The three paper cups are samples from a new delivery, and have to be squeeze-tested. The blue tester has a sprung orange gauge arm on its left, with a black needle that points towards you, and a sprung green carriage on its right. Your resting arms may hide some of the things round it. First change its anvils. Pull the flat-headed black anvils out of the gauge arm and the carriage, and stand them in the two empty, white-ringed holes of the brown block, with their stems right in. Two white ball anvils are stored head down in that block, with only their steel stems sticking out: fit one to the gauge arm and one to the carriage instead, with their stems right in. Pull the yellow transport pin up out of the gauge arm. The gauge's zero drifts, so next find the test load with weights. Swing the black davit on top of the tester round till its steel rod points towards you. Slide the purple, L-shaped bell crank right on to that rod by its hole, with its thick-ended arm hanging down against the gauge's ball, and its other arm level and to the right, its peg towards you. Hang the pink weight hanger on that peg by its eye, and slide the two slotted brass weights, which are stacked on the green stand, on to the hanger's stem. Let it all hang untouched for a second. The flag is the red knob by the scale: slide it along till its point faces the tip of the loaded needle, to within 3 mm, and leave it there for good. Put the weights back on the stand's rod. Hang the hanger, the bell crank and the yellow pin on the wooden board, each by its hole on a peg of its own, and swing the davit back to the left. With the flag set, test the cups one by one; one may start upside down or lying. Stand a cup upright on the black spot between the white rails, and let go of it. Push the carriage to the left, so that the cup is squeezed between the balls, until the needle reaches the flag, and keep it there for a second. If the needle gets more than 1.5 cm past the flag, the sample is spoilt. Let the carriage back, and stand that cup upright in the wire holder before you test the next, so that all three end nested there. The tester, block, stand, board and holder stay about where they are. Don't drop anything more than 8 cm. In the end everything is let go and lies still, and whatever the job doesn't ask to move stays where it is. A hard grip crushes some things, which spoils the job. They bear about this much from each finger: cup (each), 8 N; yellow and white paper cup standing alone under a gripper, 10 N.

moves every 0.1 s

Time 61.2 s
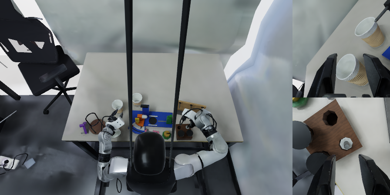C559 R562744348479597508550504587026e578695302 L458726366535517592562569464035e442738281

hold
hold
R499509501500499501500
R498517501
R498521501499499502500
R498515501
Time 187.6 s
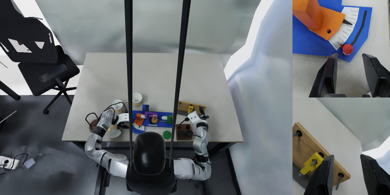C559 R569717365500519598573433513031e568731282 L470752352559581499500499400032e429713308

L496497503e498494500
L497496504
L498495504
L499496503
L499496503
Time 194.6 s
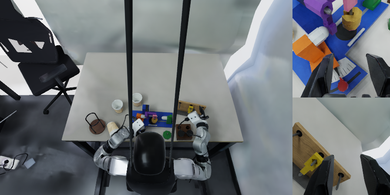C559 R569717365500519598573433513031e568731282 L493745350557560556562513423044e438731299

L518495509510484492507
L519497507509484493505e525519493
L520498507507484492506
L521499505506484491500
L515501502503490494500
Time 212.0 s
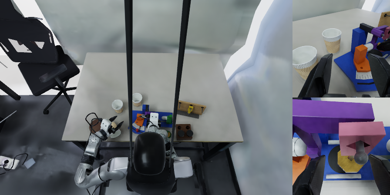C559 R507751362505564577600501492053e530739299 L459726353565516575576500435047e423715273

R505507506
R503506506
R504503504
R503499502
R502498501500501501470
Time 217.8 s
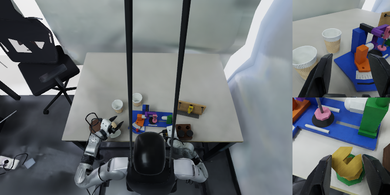C559 R526750341476562574596504528036e564734281 L459726353565516575576500435047e423715273

R506503500
R506503500
R506503500
R506503500
R505502501
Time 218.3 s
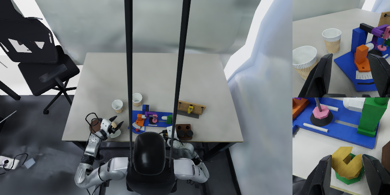C559 R526751341477562575596503527036e565733280 L459726353565516575576500435047e423715273

R504501501
R503501501
R502501500
hold
hold
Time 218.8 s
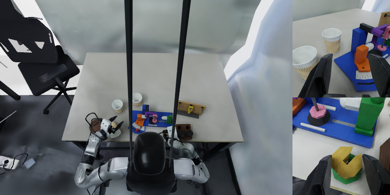C559 R527751341479563575597502526036e565733280 L459726353565516575576500435047e423715273

hold
hold
R500502500
R501504500
R501506499
R499507499
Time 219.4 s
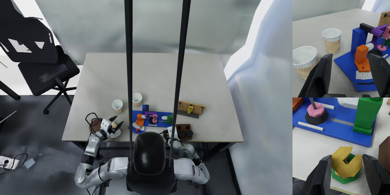C559 R528752341479562575597502525036e565733279 L459726353565516575576500435047e423715273

R498506500
R498506500
R498508499
R498509499
R498509499
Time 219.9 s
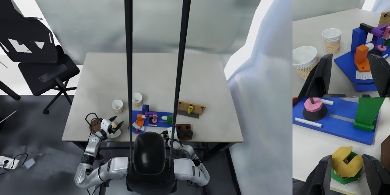C559 R528755341479563575597502525036e565733277 L459726353565516575576500435047e423715273

R498507499e504497499
R498504499e504496500
R498502499
R498500500
hold
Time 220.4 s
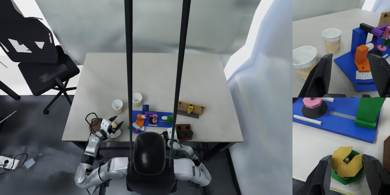C559 R528757341479563575597502526036e566732276 L459726353565516575576500435047e423715273

hold
R499500500500499500514
R499500500500500500512
R499500500500500500509
hold
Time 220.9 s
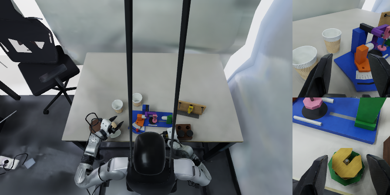C559 R528757341479562575597502526047e566732276 L459726353565516575576500435047e423715273

hold
hold
R502495493
R505490486
R506485481
R506483482
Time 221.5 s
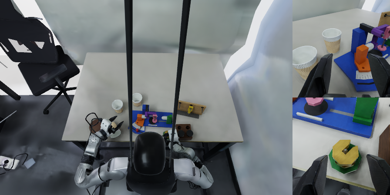C559 R529754337479563575597501525047e567731274 L459726353565516575576500435047e423715273

R492482498505503501500
R479482513510506501500
R478488514509505501500
R483495510509506500500e484512510
R486496511511508499500e484510505
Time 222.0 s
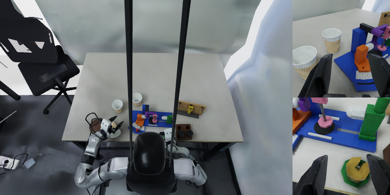C559 R522747341484552584598500518047e561736278 L459726353565516575576500435047e423715273

R481491515516510501500
R482491515517511501500
R482490515518511501500
R481489515517510501500
R486492510512506500500
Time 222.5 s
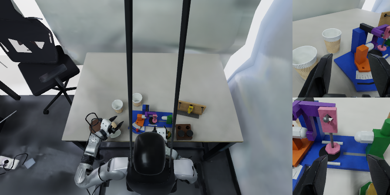C559 R515744348498531595600500503047e551740281 L459726353565516575576500435047e423715273

R489494507508504500500
R490494507506503500500
R488493507506503501500
R490495506505502500500
R492496505504502500500
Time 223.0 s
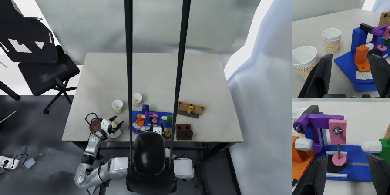C559 R511742352502523597600499498047e546741284 L459726353565516575576500435047e423715273

R492496504503502500500
R492495504503501501500
R492495504504501501500
R493495503504501501500
R495496502
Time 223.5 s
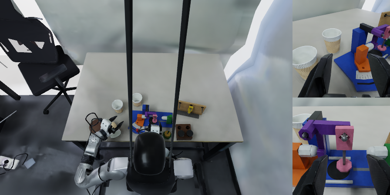C559 R509741354505520598600500495047e544742285 L459726353565516575576500435047e423715273

R497497500
R498498500
R498497500
R497497499
R498498499
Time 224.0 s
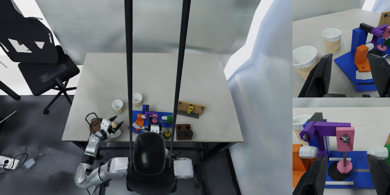C559 R508740354505519598600500495047e543742286 L459726353565516575576500435047e423715273

R499499499
R500499500
hold
hold
R500501508
R500502514499501500500
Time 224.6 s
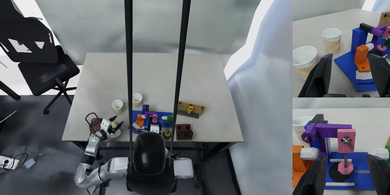C559 R508740355505517598600500495047e543742286 L459726353565516575576500435047e423715273

R500504517
R500505511
R501505509
R501503509
R500503510
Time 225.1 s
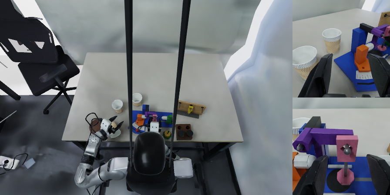C559 R508740360506518598600499494047e542741289 L459726353565516575576500435047e423715273

R500503509
R501503508
R501503508
R500502505
R500501502
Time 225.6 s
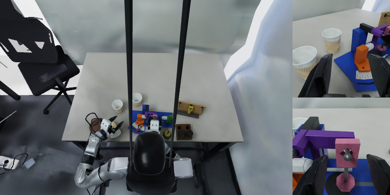C559 R509741362506518598600499494047e542741291 L459726353565516575576500435047e423715273

R500501500500500501465
R500501500500500501465
R500501500500500501478
R500502500499500501489
R500503500499500500489
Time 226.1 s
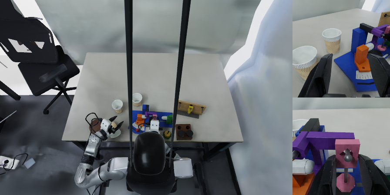C559 R509741362506518598600500494024e541741291 L459726353565516575576500435047e423715273

R500502500499500500489
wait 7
R500498500
R500497500
R500495500
R500493500
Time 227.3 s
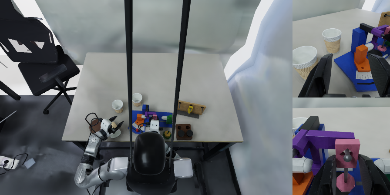C559 R509741362506519598600499494024e541741291 L459726353565516575576500435047e423715273

R499494500
R500494501
R500495496
R499495491
R499496487
